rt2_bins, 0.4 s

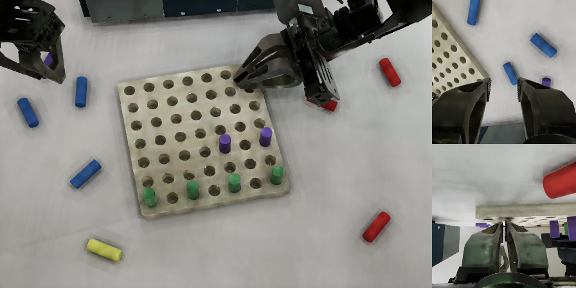R 401 -31 28, -17 82 -55, -98 -18 3, 2. L 377 208 84, -11 -32 -94, 39 86 -34, 30. Camera -1 5 702, 42 0 -91, 0 -100 0

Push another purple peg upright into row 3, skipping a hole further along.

0 128 128 128 128 128 128 252 135 145 126 140 143 143 140
